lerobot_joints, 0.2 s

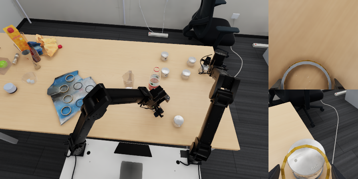R joints -15 135 102 8 12 6, 619 -520 59, 76 -43 -49, -49 -87 1, 58. L joints -57 121 86 -28 -2 0, 265 -110 13, 23 -36 -90, -84 -55 0, 58. Camera -158 1 867, 54 3 -84, 6 -100 1
{"right_j1.pos": -15.0, "right_j2.pos": 135.5, "right_j3.pos": 101.7, "right_j4.pos": 7.5, "right_j5.pos": 11.7, "right_j6.pos": 5.6, "right_grip.pos": 66, "left_j1.pos": -57.3, "left_j2.pos": 120.8, "left_j3.pos": 85.7, "left_j4.pos": -28.5, "left_j5.pos": -1.9, "left_j6.pos": -0.3, "left_grip.pos": 66}

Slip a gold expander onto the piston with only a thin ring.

{"right_j1.pos": -15.0, "right_j2.pos": 135.4, "right_j3.pos": 101.6, "right_j4.pos": 7.5, "right_j5.pos": 11.7, "right_j6.pos": 5.6, "right_grip.pos": 51, "left_j1.pos": -57.3, "left_j2.pos": 120.8, "left_j3.pos": 85.7, "left_j4.pos": -28.5, "left_j5.pos": -1.9, "left_j6.pos": -0.3, "left_grip.pos": 51}
